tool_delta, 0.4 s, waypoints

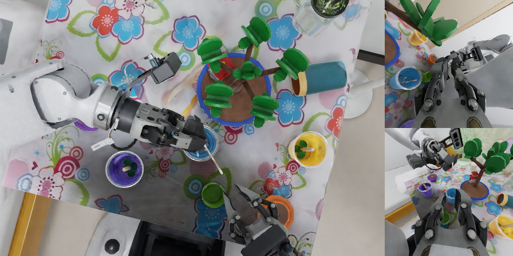R 81 659 -73, -58 14 80, 81 2 58, 21. L 22 627 16, 94 5 -34, -12 -88 -46, 1. Camera 849, 2 100 6, 100 -2 0

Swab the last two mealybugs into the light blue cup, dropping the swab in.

R501501501499500500499 L488490503496505493499
